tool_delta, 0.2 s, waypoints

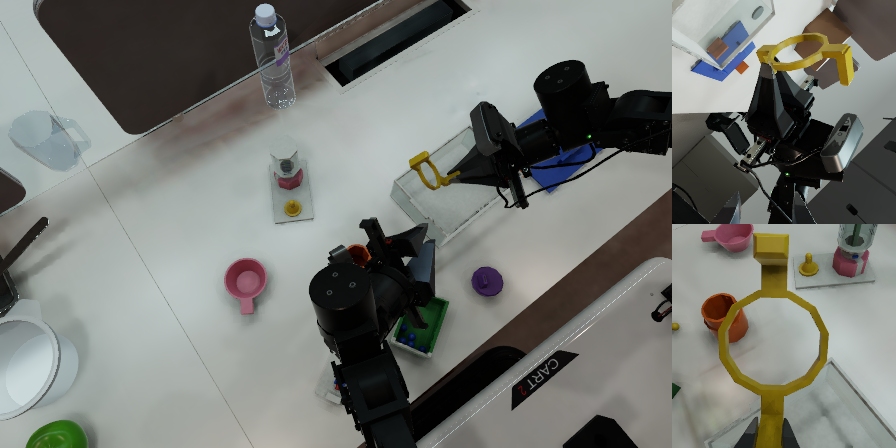R 191 619 326, -81 58 -12, -8 10 99, 12. L 118 551 199, 56 30 77, -42 -70 57, 25. Camera 772, 0 93 37, 100 0 0

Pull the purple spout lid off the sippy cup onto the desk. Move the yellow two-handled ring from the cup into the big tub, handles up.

R487511501480480565488 L500498500500500499501
